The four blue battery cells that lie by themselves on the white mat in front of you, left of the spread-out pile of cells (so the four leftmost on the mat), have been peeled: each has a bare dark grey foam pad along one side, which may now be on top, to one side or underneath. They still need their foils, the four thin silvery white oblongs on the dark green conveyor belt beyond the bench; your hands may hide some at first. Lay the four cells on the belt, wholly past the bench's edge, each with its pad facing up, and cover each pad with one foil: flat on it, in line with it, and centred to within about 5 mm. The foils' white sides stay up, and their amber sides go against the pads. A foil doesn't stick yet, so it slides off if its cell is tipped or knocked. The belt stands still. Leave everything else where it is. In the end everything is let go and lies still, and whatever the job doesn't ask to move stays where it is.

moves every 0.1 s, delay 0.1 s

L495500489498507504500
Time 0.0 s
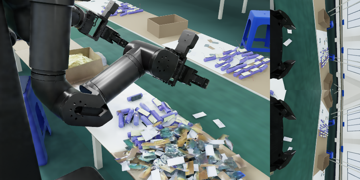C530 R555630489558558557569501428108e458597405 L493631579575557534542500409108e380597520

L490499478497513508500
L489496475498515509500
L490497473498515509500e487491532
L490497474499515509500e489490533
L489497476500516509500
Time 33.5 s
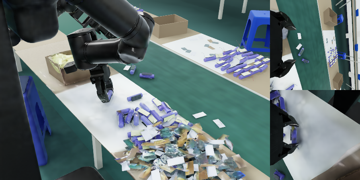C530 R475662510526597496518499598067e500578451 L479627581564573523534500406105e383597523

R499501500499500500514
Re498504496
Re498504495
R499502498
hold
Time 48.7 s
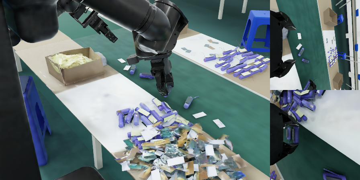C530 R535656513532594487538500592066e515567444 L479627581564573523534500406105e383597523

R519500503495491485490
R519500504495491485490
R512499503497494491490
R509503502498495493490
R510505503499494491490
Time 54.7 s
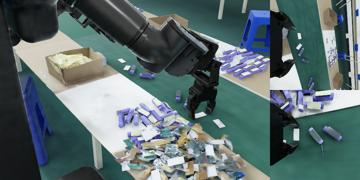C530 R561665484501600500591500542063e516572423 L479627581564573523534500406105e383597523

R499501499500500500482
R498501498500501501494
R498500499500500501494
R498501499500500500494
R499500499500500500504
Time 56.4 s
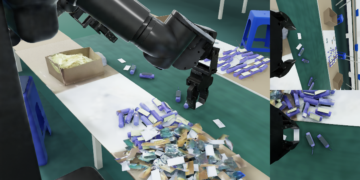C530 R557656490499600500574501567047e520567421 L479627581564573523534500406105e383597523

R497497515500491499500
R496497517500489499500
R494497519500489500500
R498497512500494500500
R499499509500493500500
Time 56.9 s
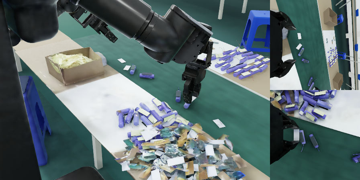C530 R554656498499600500561501579047e520566427 L479627581564573523534500406105e383597523

R498500509500490500500
R498500509500491499500
R500499508501493499500
R500502505501494500500
R502505502500494500500
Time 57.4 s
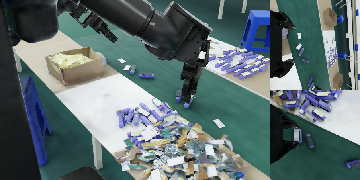C530 R553656502499600500549500587047e520565430 L479627581564573523534500406105e383597523

R501506502500493499500
R501503502500495499500
hold
R502499502
R501499502
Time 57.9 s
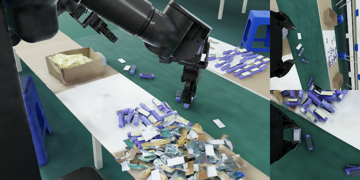C530 R553658502499600499543501590047e520565432 L479627581564573523534500406105e383597523

R501498502
hold
hold
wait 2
R500501501
R500502502500501500500
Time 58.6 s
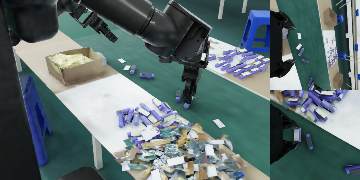C530 R553658502500600500543500590047e520565432 L479627581564573523534500406105e383597523

R500502502
hold
hold
hold
hold
R500500499500500500517
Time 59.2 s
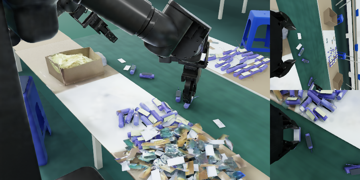C530 R553659503500600500543500590047e520565433 L479627581564573523534500406105e383597523

R500500500500500500517
R500500500500500500512
hold
hold
hold
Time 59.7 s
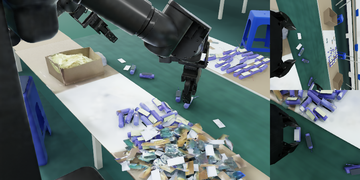C530 R553659503500600500543500590062e520565432 L479627581564573523534500406105e383597523

hold
R500496499501508501500
R501493498502515503500
R506495489502517503500
R512498480502518503500
R517502473502517503492
R519503470502517502492
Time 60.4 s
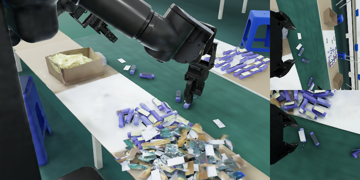C530 R557656498496600504566500575061e520566427 L479627581564573523534500406105e383597523

R512503480501511502494
R512503481501510502493
R516502476502514502495
R514502478501511501500
R512503481501510501494
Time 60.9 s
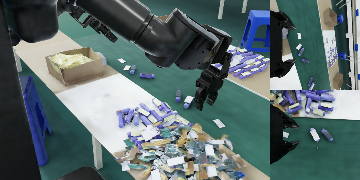C530 R566657486495600508582500558050e520566420 L479627581564573523534500406105e383597523

R511503482502511501494
R514503478501512501500
R507502487500507501500
R505501491501505501495
R506501490501505501495
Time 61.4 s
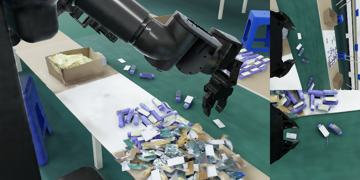C530 R571658479495599511590500544044e520566416 L479627581564573523534500406105e383597523

R507502488500506500500
R505502491501505500500
R504501493501504501500
R504501493500503501500
R504501493500503500500
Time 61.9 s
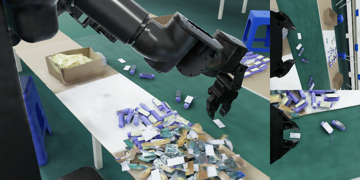C530 R574658475495599512593500536040e520567414 L479627581564573523534500406105e383597523

R504501493501504500500
R503501494501503501500
R501501497
hold
hold
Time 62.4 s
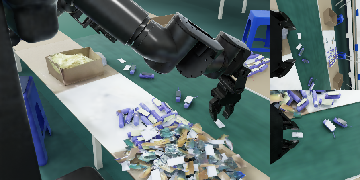C530 R575659472496599513595500532040e520567413 L479627581564573523534500406105e383597523

hold
R499504501
R499508500
R499509500
R499509499499501500500
R499508499
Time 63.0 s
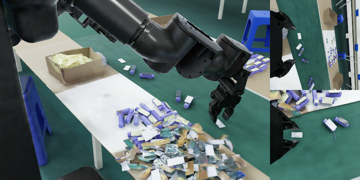C530 R575661472495599514595500532040e519567414 L479627581564573523534500406105e383597523

R499507500
R499507500
R499505500
R499502500
R500501499500500500476
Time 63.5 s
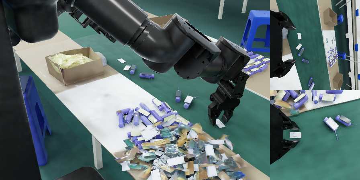C530 R575664472495599513595500531040e519568416 L479627581564573523534500406105e383597523

R500501499500500500476
R498502499500500500483
R498503498499500500493
R498502498499500501494
R498502499500500501494
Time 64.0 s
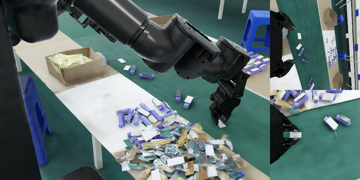C530 R576663473496599514595499531023e519568416 L479627581564573523534500406105e383597523

R498501499500500500504
R498500498
R498501499500500500490
hold
R500501499500500500504
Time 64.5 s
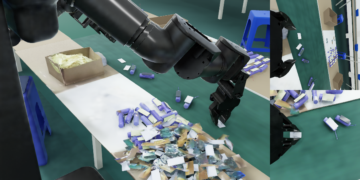C530 R575663472496599514595499531023e519568415 L479627581564573523534500406105e383597523

hold
R499488500500505500500
R499475500500509500500
R493476515501509500500
R485486527501508500500
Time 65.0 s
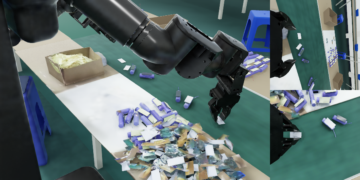C530 R574658472497599513597500523023e519568413 L479627581564573523534500406105e383597523

R483493527501504500500
R484495526501504500500
R484497527500506499500
R479497534501505499500
R487497522
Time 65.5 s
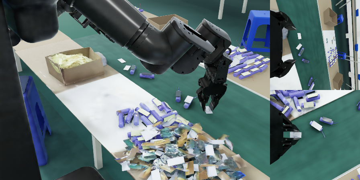C530 R565656485498599513599501511023e517570419 L479627581564573523534500406105e383597523

R489497520501502500500
R486497525500505500500
R479496535501505500500
R490495522501503499500
R491495520501503499500
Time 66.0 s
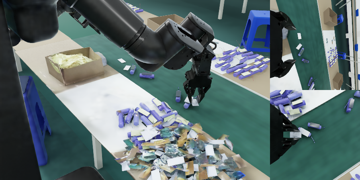C530 R556656497498599513600501504023e514573428 L479627581564573523534500406105e383597523

R487496525501505499500
R480496534501505499500
R489497521501503499500
R491497517501503500500
R493498515500505500500
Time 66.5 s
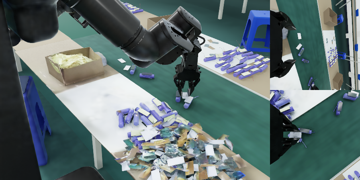C530 R549655507500599514600500497023e510575437 L479627581564573523534500406105e383597523

R489498519501504500500
R493497515501503499500
R495498511500503499500
R496499509
R498498507
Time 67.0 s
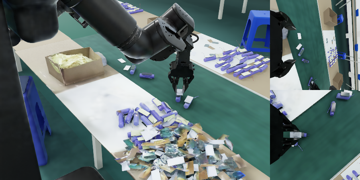C530 R545655514501599513600500491023e507576443 L479627581564573523534500406105e383597523

R501501504501503500500
R502503503501506499500
R500505502500507500500
R499506503500506500500e498499506
R501502502501503500500e501498503
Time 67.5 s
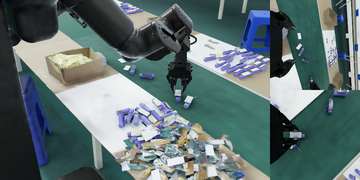C530 R544657515502599514599500483023e504577446 L479627581564573523534500406105e383597523

R503498502
R503498501
R502498501
R502498501
R503498501
R502499500
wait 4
R500500500500500500517
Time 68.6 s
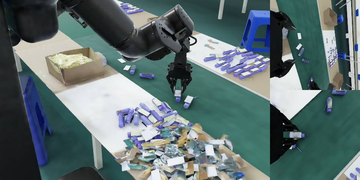C530 R544658515502599514598501482023e504577447 L479627581564573523534500406105e383597523

R500500500500500500517
R500500500500500500512
hold
hold
hold
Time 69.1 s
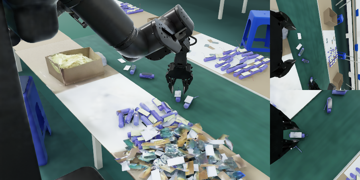C530 R544658515502599514598501482038e505577446 L479627581564573523534500406105e383597525

hold
R501488495500500500512 L503510500499506506500
R502477489500500500512 L507519501497511512500
R504474481500500499538 L510519503497511513490
R503475476500500499532 L510516503498510511490
R502481478500500500520 L508513501498509509493
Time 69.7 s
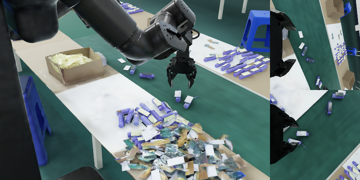C530 R545648510503599514598500481067e507577440 L481634581555583512522500402100e386594537

R501482478501499500533 L507514502499508509491
R501480474500500500529 L508516502499509511493
R497482475500500501520e486515484 L506514502499508510495
R497491484500500500505e491509490 L507514503500510510492
R498501494 L509520502500512513493
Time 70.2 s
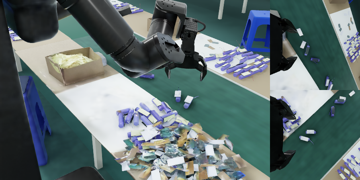C530 R547639499503599515598500482108e506581431 L484642582540591502507499400089e394588551

R497502500 L510522504501513515489
L510521504502513515492
L508518505503511513489
L507515505503510511492
Re494504504 L507512504502508509495
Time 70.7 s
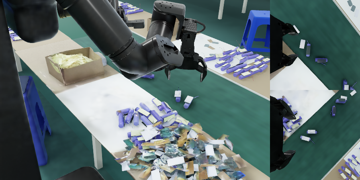C530 R546639498503599515598500482108e505582430 L488653582517599497485499401073e408580562

Re494504504 L504506503501504505500
R498502500 L503505503502503504493
L503506502502504505493
R502499499 L504506500501505505500
R502499499 L504506502502504504500
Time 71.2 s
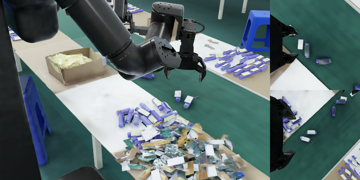C530 R546639499503599515598500482108e503583431 L490657582506600498477499403064e417576563

L503506503502504504500
L503506501501504504500
L503504503501503503500
Re495503503 L502501502
Re495503503 L500499502
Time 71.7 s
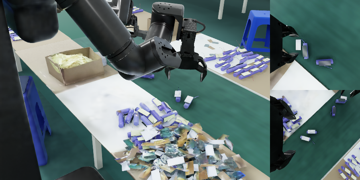C530 R547639498503599515598499482108e503583431 L491660583500600499471499404064e423574562

R498501500
hold
hold
hold
hold
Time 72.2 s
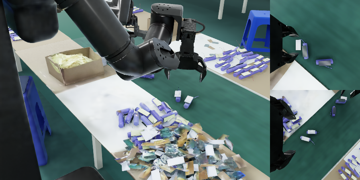C530 R546639498503599515598500482108e502584431 L492660583500600499471499404064e423574562

hold
hold
hold
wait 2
L501505500
L501509499
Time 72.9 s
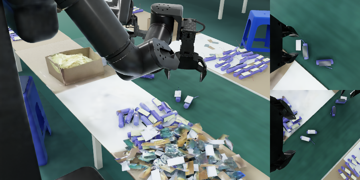C530 R546639498503599515598500482108e502584431 L491660583500600500471500404064e423574562

L501509498
L500509497
L500507498
L500507497
L501507498
